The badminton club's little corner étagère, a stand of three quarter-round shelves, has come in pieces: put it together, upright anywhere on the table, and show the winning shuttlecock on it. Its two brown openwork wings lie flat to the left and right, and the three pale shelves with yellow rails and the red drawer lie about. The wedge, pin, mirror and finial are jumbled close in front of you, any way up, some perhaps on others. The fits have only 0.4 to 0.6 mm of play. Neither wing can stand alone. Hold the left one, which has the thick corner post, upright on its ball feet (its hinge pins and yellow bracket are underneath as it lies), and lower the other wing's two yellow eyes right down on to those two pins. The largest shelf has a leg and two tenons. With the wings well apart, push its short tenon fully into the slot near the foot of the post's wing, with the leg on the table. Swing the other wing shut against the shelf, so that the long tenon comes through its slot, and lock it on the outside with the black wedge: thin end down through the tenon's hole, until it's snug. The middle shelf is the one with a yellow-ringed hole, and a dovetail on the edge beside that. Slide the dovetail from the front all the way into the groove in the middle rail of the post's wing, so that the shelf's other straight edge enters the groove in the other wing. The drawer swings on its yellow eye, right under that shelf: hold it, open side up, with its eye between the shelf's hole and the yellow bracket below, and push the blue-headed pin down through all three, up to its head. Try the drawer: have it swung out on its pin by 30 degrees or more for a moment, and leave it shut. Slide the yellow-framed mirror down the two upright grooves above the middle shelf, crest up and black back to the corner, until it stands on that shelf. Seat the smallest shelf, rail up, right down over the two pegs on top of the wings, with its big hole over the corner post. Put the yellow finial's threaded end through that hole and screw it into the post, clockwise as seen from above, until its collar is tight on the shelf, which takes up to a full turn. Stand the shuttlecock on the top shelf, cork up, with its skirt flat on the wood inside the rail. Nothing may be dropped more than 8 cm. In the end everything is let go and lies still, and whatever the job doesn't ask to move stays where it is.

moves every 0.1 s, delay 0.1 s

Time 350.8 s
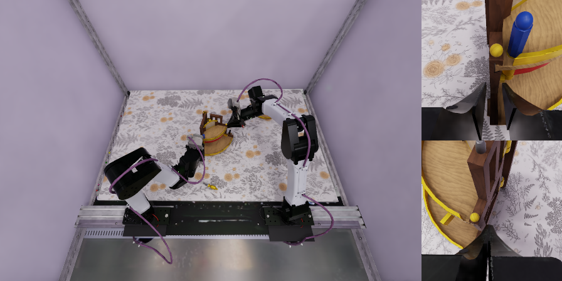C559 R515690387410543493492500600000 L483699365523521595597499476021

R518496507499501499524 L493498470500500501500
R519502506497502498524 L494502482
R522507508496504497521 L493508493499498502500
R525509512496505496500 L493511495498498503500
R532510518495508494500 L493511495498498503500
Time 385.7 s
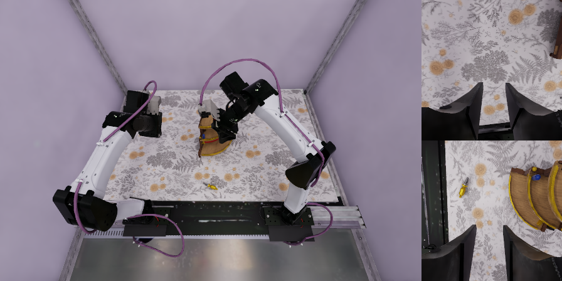C559 R504655343442581492501511599035 L439665361509582556599501484029

R502521472502517492500 L504494499501503500500
R503526469501517491500 L503494499501503500500
R503518476501515493500 L504494499501503500500
R503518476502515494500 L503494499
R503519475502515494500 L503494499
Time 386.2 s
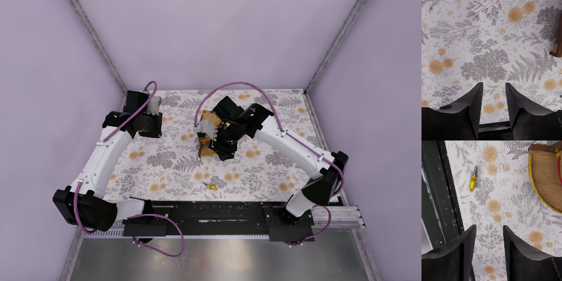C559 R505664332451587500517509598035 L439665361509582556599501483029

R504525467501515492500 L503494499
R503518473501512494500 L503493500
R500521477502512495500 L503494500
R498525480503513496500 L503496500
R497528479503512496500 L502498500
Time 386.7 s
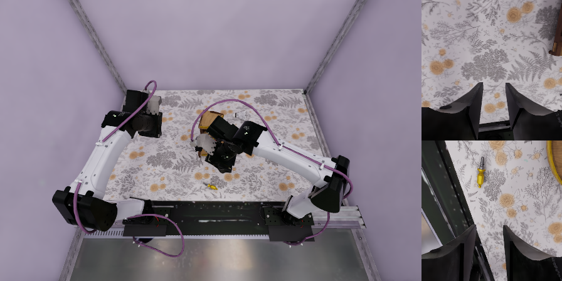C559 R506674322461592505529507596035 L440664361510582556598501481029

R491532482503510498500
R487534491504509501500
R484537496505509502500
R484541496504508501500
R483541496504506500500
